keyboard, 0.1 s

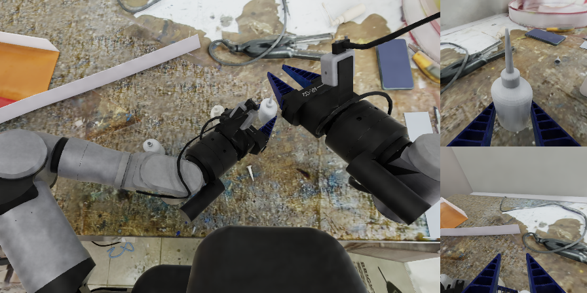R 76 472 277, -57 25 78, 82 22 53, 34. L 69 634 264, 68 31 67, 70 2 -72, 43. Camera 725, -7 96 27, 100 7 0

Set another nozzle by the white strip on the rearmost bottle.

R> d7 k3 e2 L> d5 f13 s1 x43
